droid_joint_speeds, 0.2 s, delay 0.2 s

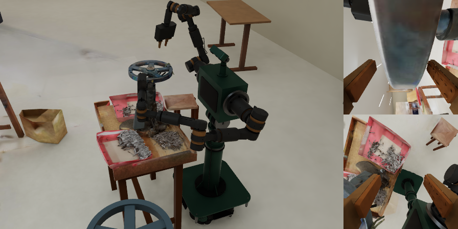R joints 71 78 141 68 141 -110 -76, 277 -332 497, 11 -24 -97, -92 -39 -1, 46. L joints -16 84 15 -47 -20 -68 1, 500 -35 431, -28 -96 0, 4 -1 -100, 55. Camera 872 1473 1243, -28 -78 -56, -94 34 0

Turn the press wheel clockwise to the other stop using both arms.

[0.00, 0.00, 0.00, 0.00, 0.00, 0.00, 0.00, 0.36, 0.00, -0.05, 0.00, -0.01, 0.01, -0.04, 0.00, 0.24]
